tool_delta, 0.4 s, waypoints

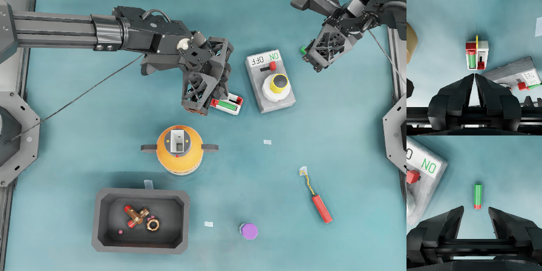R 269 724 345, -13 99 11, 67 0 74, 40. L 53 712 239, 40 90 -16, 37 0 93, 0. Camera 781, 2 98 20, 100 -2 0

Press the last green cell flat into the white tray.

R495506544499501501501
